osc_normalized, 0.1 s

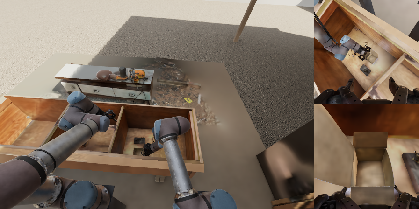R 424 113 25, -3 56 -83, 100 4 -1, 87. L 409 310 542, 10 -35 -93, -65 69 -33, 78. Camera -75 -1 1329, 66 1 -75, 5 -100 3

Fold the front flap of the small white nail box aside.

[0.001, -0.076, 0.112, 0.000, 0.000, 0.000, -1.00, 0.000, 0.000, 0.000, 0.000, 0.000, 0.000, -0.76]
